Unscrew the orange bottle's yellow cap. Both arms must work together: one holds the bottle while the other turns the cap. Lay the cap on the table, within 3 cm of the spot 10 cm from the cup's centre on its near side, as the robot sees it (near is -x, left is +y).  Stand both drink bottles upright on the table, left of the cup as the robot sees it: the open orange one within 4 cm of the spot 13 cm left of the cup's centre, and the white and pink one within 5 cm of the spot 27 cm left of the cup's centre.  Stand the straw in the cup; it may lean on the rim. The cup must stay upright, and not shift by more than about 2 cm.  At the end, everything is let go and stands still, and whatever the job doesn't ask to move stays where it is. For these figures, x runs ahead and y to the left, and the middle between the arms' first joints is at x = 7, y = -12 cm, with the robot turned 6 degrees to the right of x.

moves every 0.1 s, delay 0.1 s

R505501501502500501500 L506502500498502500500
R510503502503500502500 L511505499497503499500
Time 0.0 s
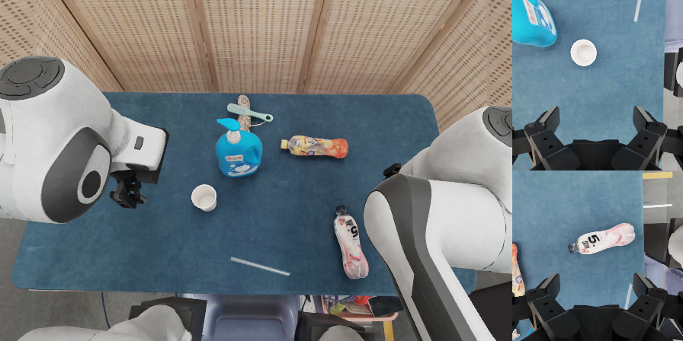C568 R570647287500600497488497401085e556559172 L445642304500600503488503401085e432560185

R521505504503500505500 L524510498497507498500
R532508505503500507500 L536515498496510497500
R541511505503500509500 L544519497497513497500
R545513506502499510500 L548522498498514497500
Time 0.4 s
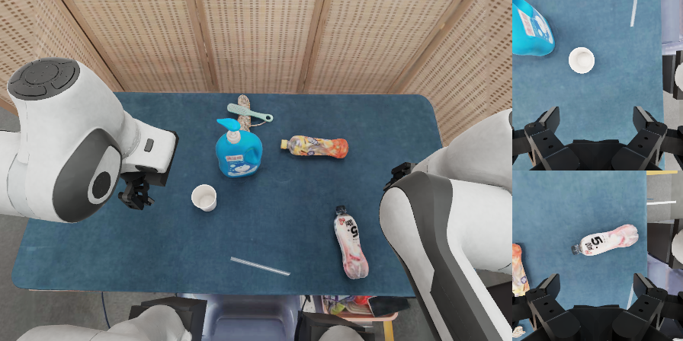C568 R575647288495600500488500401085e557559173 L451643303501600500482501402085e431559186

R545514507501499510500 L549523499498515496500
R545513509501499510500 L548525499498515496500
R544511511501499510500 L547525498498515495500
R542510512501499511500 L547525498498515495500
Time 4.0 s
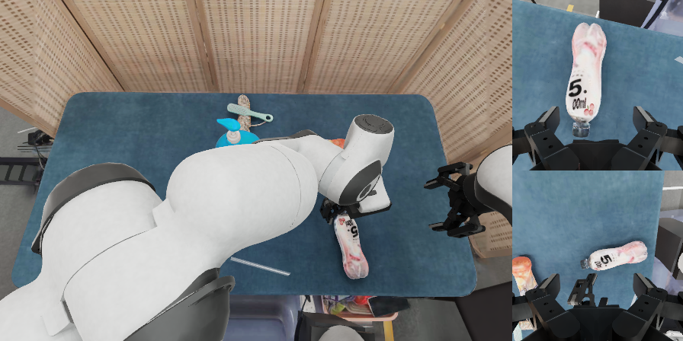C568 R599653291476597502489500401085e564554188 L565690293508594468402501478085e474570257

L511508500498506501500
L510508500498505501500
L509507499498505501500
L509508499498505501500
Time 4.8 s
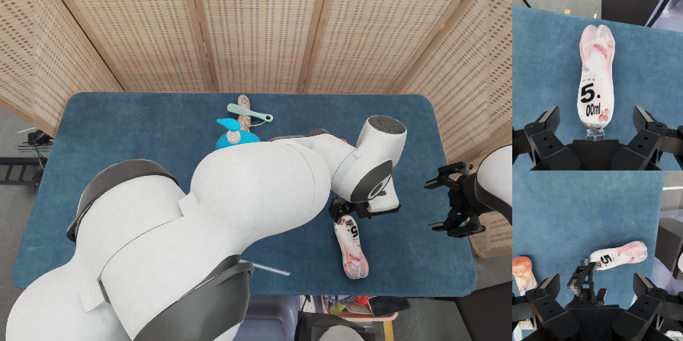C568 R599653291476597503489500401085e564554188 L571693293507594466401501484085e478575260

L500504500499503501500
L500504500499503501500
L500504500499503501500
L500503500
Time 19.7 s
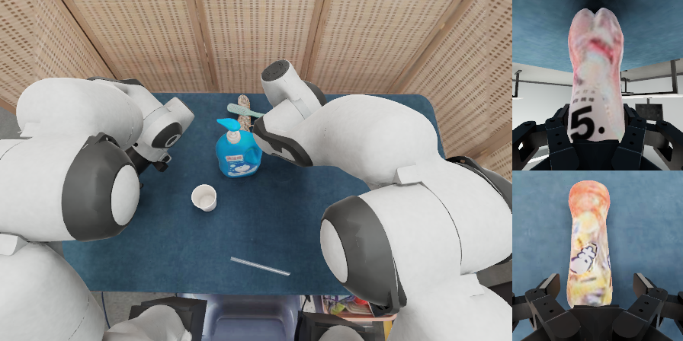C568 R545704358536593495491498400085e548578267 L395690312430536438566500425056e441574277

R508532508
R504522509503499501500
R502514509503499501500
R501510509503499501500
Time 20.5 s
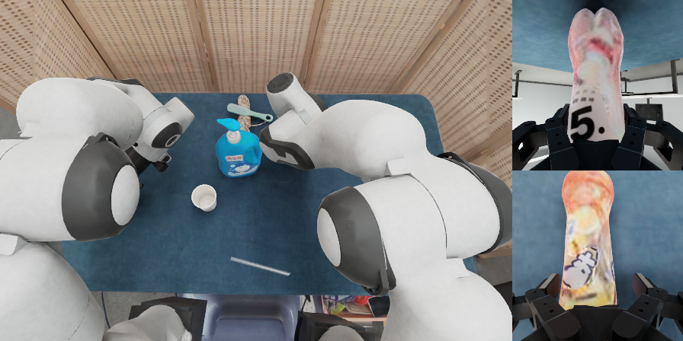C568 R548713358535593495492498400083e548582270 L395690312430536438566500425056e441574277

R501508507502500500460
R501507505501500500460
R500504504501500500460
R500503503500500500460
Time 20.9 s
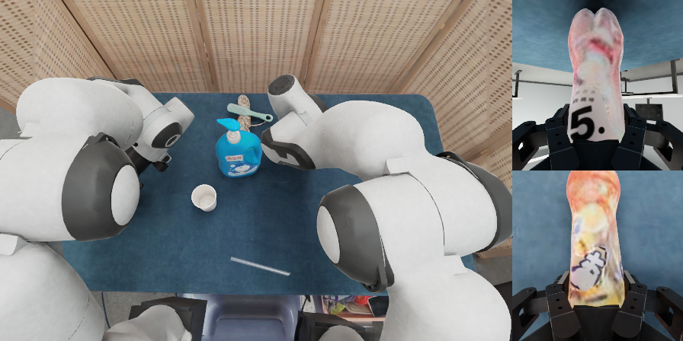C568 R548714359535594497492499400056e548583271 L395690312430536438566500425056e441574277

R500498501500500500460
R500493499500500501460
R499480490500500503490
R499468482501500506490
R499468481500500506490
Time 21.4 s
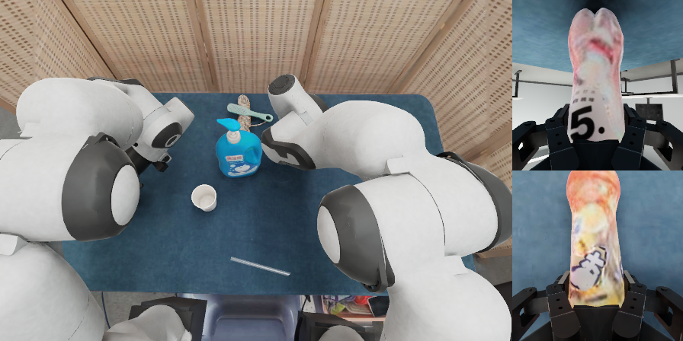C568 R548713360535594497492500400056e549582270 L395690312430536438566500425056e441574277

R494461470500500509490
R490457463499500512490
R488460461499499512490
R485458458499499513490
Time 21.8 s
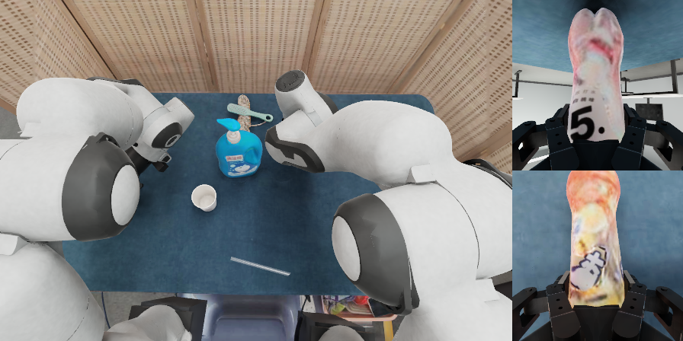C568 R548706356529596499490502400056e551575264 L395691312430536438566500425056e441574277

R482457456499499514490
R482462460499498513490
R479461460499498514490
R477461460500498515490
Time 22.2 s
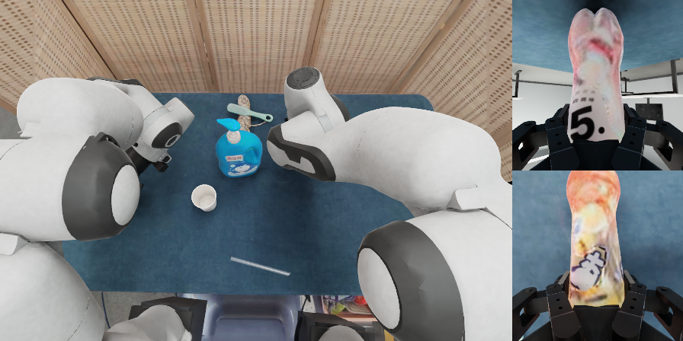C568 R543697348519598499489501401056e554567255 L395691312430536438566500425056e441574277

R480467466500498512490
R478466465500498512490
R474466464500498513490
R479473470500497511490
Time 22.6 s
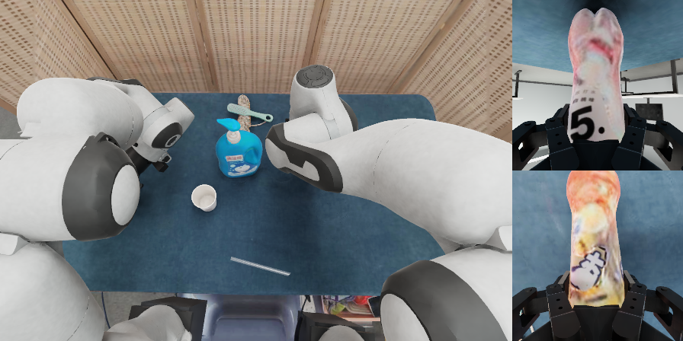C568 R537689342508600500488500401056e555561246 L395691312430536438566500425056e441574277

R477471469501497512490
R474470468501498513490
R468467466501498514490
R465465465501498515490
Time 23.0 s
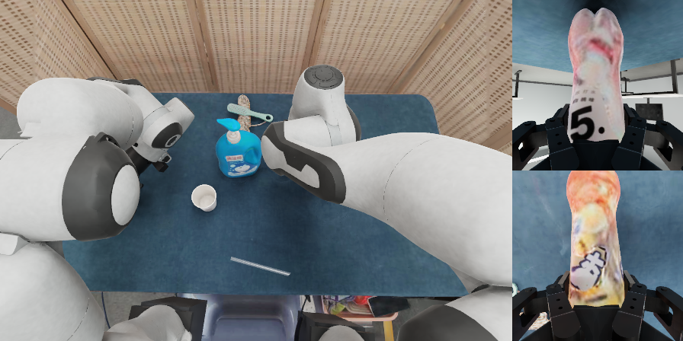C568 R530682336497600500488500401056e555558238 L395691312430536438566500425056e441574277

R463465465502497515490
R462466465502497515490
R461467465502497515490
R458469465502497515490
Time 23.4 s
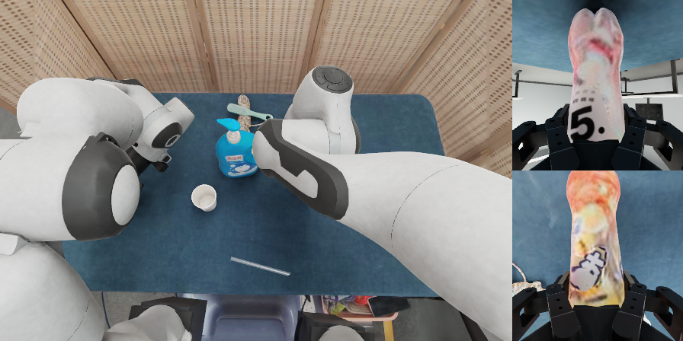C568 R520674330483598502487500401056e555554230 L395691312430536438566500425056e441574277

R458470466502497515490
R456471466502497515490
R455472467502497515490
R455473468502497515490
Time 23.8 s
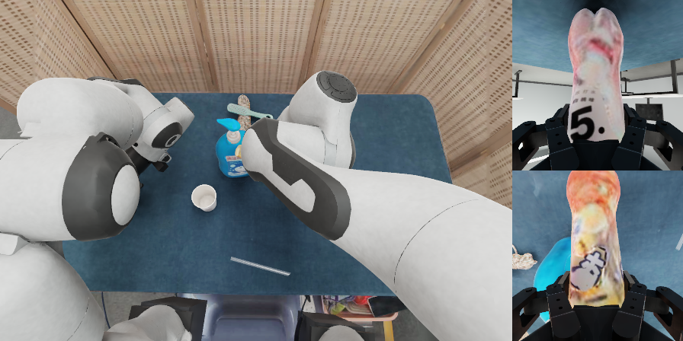C568 R508667325469595504487500401056e554553222 L395691312430536438566500425056e441574277

R455474469502497515490 L500500500500500500529
R455475470502497515490 L500500500500500500529
R454477472503497515490 L501500500500500500529
R452478473503498515490 L501500500500500500522
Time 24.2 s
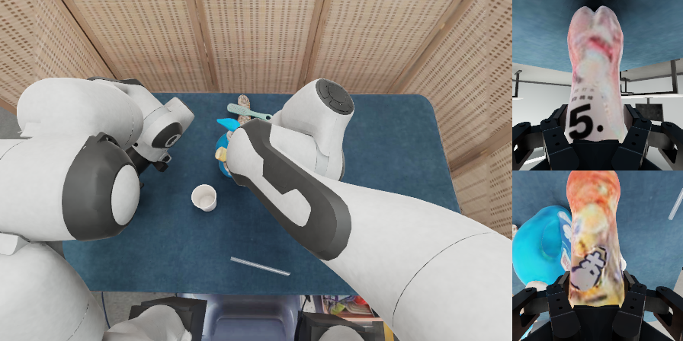C568 R495661319457590504486498401056e554552216 L395691312430536438566500425068e441574277

R451480474504498515490 L505498504500500500513
R451481474504498515490 L509496507500500500505
R451483475504497515490 L518491515
R451484476504497515490 L526486520
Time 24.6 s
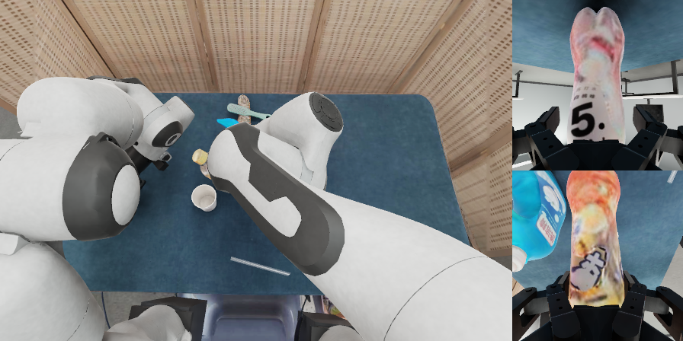C568 R481657315445583506486498401056e553552214 L396690314430536439566500425085e442574277

R450486478504498515490 L526474522501502497500
R449488480504498515490 L524465521503503494500
R448492482504498515490 L514456515507506489495
R447496484504497515490 L506448508510508485495
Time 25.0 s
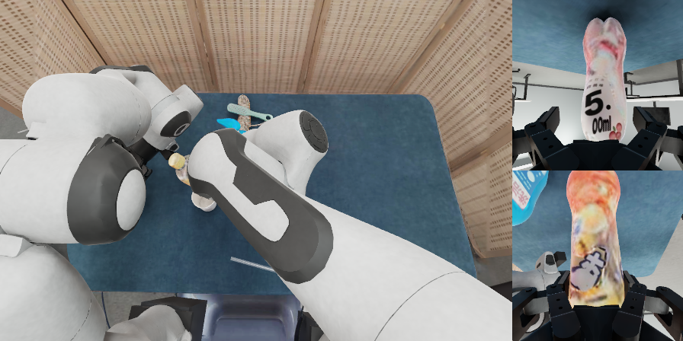C568 R467654310434575509485498401056e552552213 L401685322428539443562501422084e443573275

R460497489503497511490 L502458500509506487500
R458499493503497511490 L498459494510508485500
R454500496504498513490 L495462490511511483500
R447504497504498515490 L494461488512513480495
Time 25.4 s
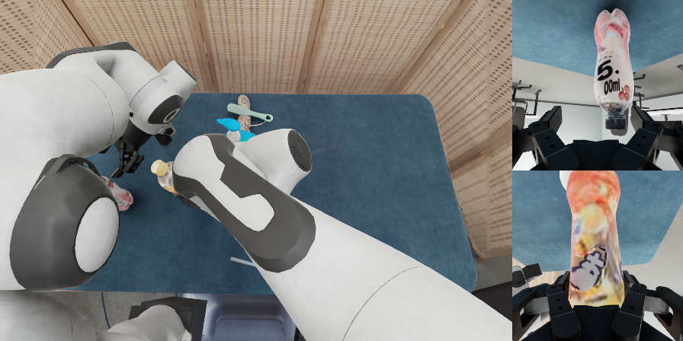C568 R457655307427568510485498401056e550552216 L402672327430552452557500418080e441564264

R444510497504498516490 L492457486513515478495
R445517500504498516490 L494455480513515477493
R447521504505498516490 L496456474513515477500
R452526509505499515490 L507465466512514476495
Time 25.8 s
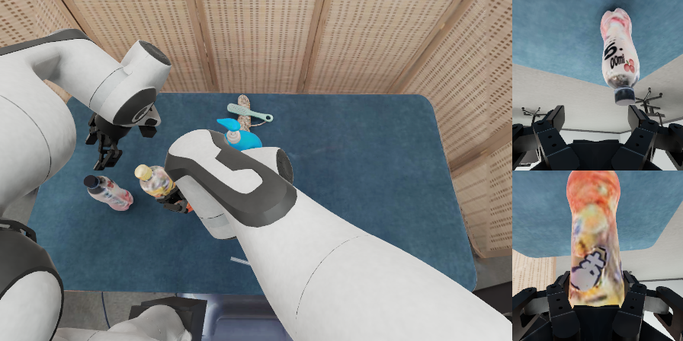C568 R445660306419557511485498401056e545555225 L399660327436569467544499410073e437555245

R455528511505499516490 L517473462511514475500
R460530513505498516490 L530486462510515474495
R463531515505498517490 L540496464510515474500
R470529516505499515490 L547505470509515474493
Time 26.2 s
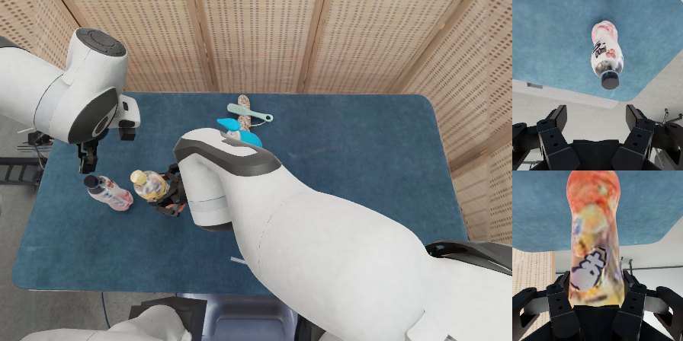C568 R437671308413548512485498401056e539560238 L401651321450585482531498405067e434551222

R475527518505499514490 L552510475508515474500
R480517516505500511490 L550512481507514475500
R483507514504500510490 L546513485506512477500
R484496511504500508490 L541512489505510479500
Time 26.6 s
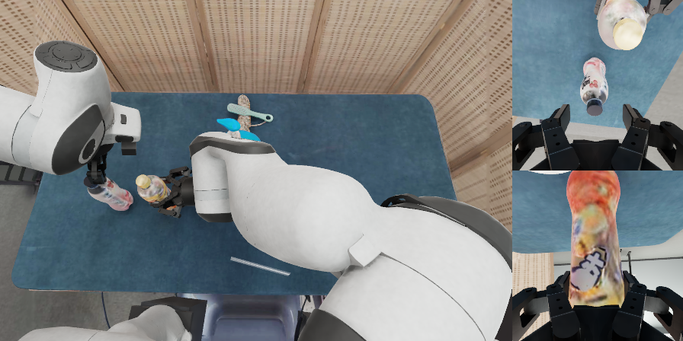C568 R433684310410542512486497401056e535567249 L414652316469595493517498401062e431552207

R485488508505500508490 L537511491504509481500
R486484506505500507490 L534509493504508483495
R488483505505500507490 L531508494503507484495
R488483504504500507490 L528507494503506486500
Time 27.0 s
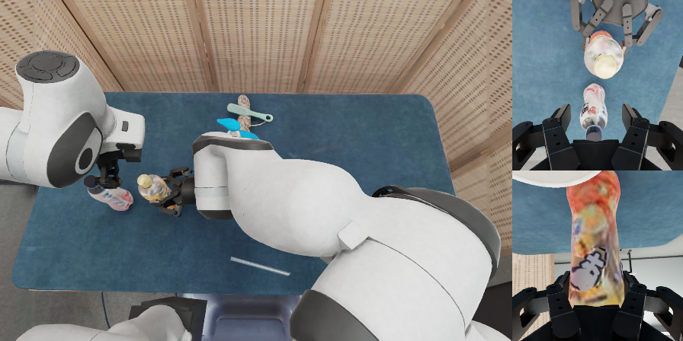C568 R432686312410541512486497401056e534569252 L423654315484599497508498400059e428553203

R488484504504500507490 L525507494502506487500
R488484504504500507490 L522506494502505489500
R489485504504500507490 L520505495502504490500
R491492504504500505490 L516504495502502491500
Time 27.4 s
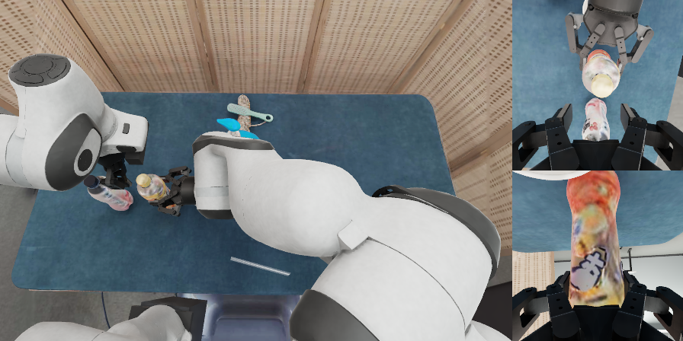C568 R431685312409539512486498401056e534570252 L428655314492600498502498400057e427554202

R494499503503500503490 L514504495502501493500
R496504502502500502490 L511503494502501494500
R496507501 L511503494502501494500
R497505501 L510503494502500495500
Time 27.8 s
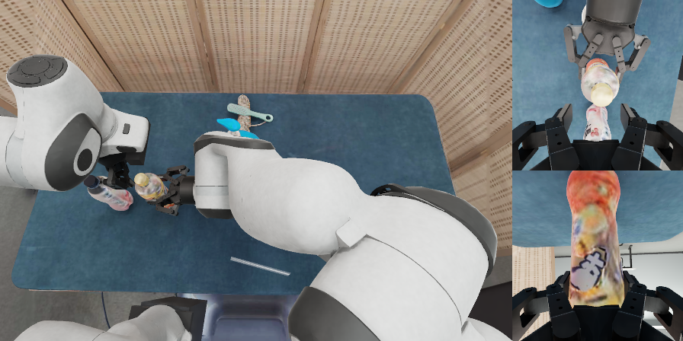C568 R430685312408537513486499401056e534570253 L429655315495600498500498400057e426554202

R496504501 L510503495502500495500
R496504502 L509503495502500495500
R496502502 L509503495502500495500
R496501502 L509503495502500495500
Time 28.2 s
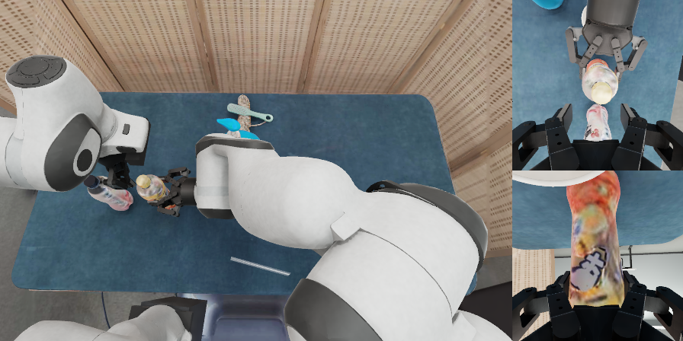C568 R430688312408537513486499401056e534571254 L430655315496600498499498400057e426554202

R496499502 L509503494502500496500
R496498501 L508502495501500496500
R497498501 L505501496
R497498501 L502500498
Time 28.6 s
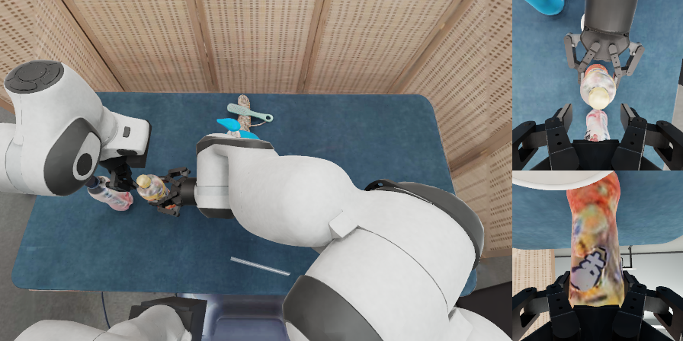C568 R430688313408537513486499401056e533572255 L431656313499600499499499400057e425554201

R497498500
R498498500
R498499500
hold
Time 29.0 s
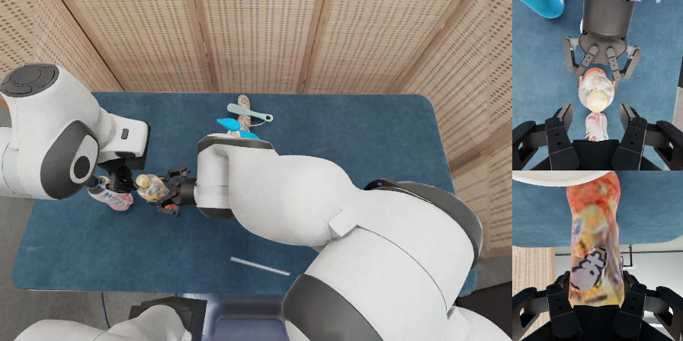C568 R430688313407536513486500401056e533572255 L432656313500600500499500400057e424555200

hold
hold
hold
hold
